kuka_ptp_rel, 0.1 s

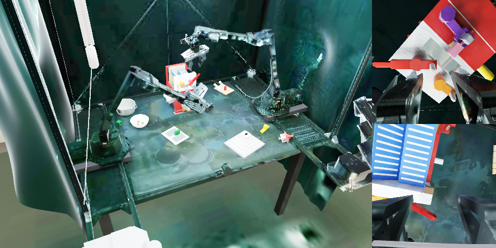R joints -22 15 -23 -12 94 54, 200 -68 270, 22 -4 -97, 23 -97 9, 55. L joints -10 32 3 82 87 8, 117 -3 187, 98 -15 -14, 0 69 -72, 37. Camera -1021 484 936, 73 -30 -62, -38 -93 0

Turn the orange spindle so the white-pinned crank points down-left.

R: PTP_REL {A1 0.52, A2 -1.94, A3 1.61, A4 0.57, A5 0.34, A6 -2.35}
R: GRIP(55.2)
L: PTP_REL {A1 -0.16, A2 0.08, A3 -0.06, A4 -0.07, A5 0.50, A6 -1.35}
L: GRIP(38.0)
